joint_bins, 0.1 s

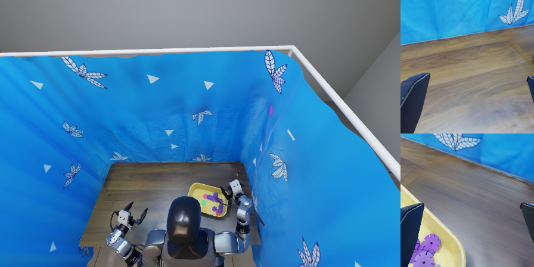R joints -20 -22 -25 -38 -1 64 59, 307 -185 146, 79 45 -42, 49 -87 0, 82. L joints 11 18 80 -41 -24 49 -82, 155 286 179, 91 -33 -24, -33 -94 1, 82. Camera -82 -58 1075, 64 4 -77, 4 -100 -2

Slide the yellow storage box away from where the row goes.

132 117 131 136 146 121 122 255 128 128 128 128 128 128 128 255
